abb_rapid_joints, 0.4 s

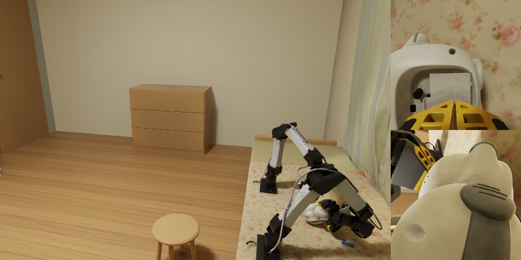R joints 17 124 78 -76 -65 -49, 245 -79 88, -48 80 -35, 38 -17 -91, 88. L joints -43 94 61 -39 30 110, 197 18 90, -15 -55 -82, -43 79 -44, 0. Camera -82 -1403 900, -23 93 -30, 97 24 0
T_ROB_R: MoveAbsJ [16.8,124.0,77.6,-76.5,-64.7,-49.0], vmax, fine, tool0;
T_ROB_R: g_MoveTo 87.8;
T_ROB_L: MoveAbsJ [-42.9,94.3,60.6,-39.0,30.4,109.8], vmax, fine, tool0;
T_ROB_L: g_MoveTo 0.0;

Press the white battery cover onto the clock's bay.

T_ROB_R: g_MoveTo 80.4;
T_ROB_L: MoveAbsJ [-43.1,95.8,60.8,-37.6,27.9,109.3], vmax, fine, tool0;
